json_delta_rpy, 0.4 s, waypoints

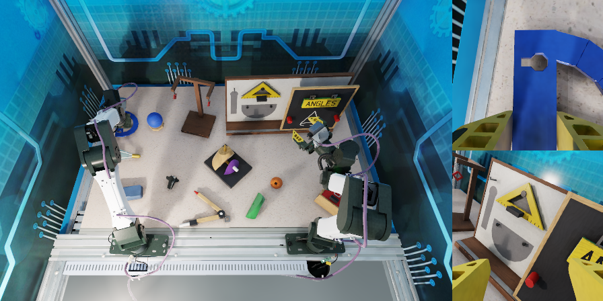R 360 -274 219, 83 56 3, 50 -77 40, 64. L 527 482 29, 44 33 -83, 16 -94 -30, 32. Camera -158 -4 961, 50 0 -87, -1 -100 -1

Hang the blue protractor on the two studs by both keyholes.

{"right": {"position": {"x": -18.7, "y": 40.4, "z": -4.4}, "rotation": {"roll": -6.7, "pitch": 11.1, "yaw": 20.6}}, "left": {"position": {"x": -2.3, "y": -12.7, "z": 51.9}, "rotation": {"roll": -0.5, "pitch": -2.3, "yaw": -7.9}, "grip": 0.23}}
